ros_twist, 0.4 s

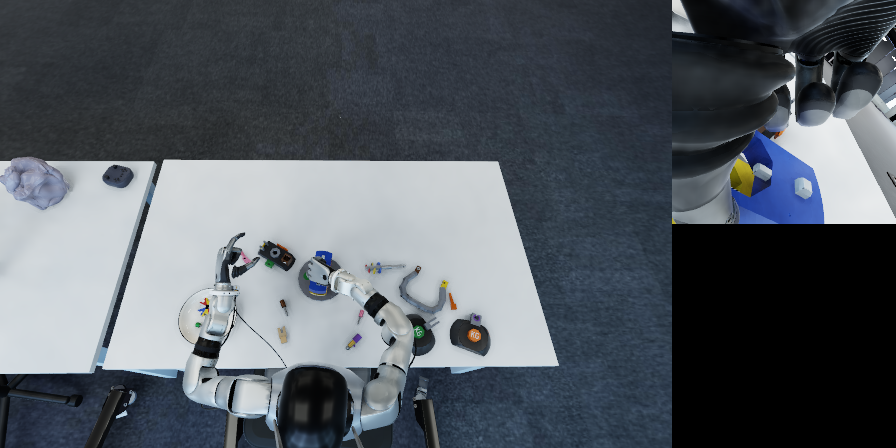R 380 30 88, 27 -4 -96, 8 100 -2, 53, tips -37 62 134, -35 129 131, -32 75 77, -47 78 73, -57 81 60. L 351 221 278, 59 -80 2, 68 52 52, 64, tips 8 60 136, 5 139 130, 14 81 76, 29 84 75, 42 84 66. Camera -6 -28 1121, 48 2 -88, 8 -100 2

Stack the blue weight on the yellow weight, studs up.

right_twist: {linear: {x: 0.000, y: 0.000, z: -0.011}, angular: {x: 0.02, y: 0.03, z: 0.02}}
right_gripper: {position: 0.008}
right_thumb: {thumb_x: 0.000, thumb_y: 0.000, thumb_z: 0.000}
right_index: {index_x: 0.000, index_y: 0.000, index_z: 0.000}
right_middle: {middle_x: 0.000, middle_y: 0.000, middle_z: 0.000}
right_ring: {ring_x: 0.000, ring_y: 0.000, ring_z: 0.000}
right_little: {little_x: 0.000, little_y: 0.000, little_z: 0.000}
left_twist: {linear: {x: 0.000, y: 0.000, z: 0.000}, angular: {x: 0.00, y: 0.00, z: 0.00}}
left_gripper: {position: 0.068}
left_thumb: {thumb_x: 0.000, thumb_y: 0.000, thumb_z: 0.000}
left_index: {index_x: 0.000, index_y: 0.000, index_z: 0.000}
left_middle: {middle_x: 0.000, middle_y: 0.000, middle_z: 0.000}
left_ring: {ring_x: 0.000, ring_y: 0.000, ring_z: 0.000}
left_little: {little_x: 0.000, little_y: 0.000, little_z: 0.000}
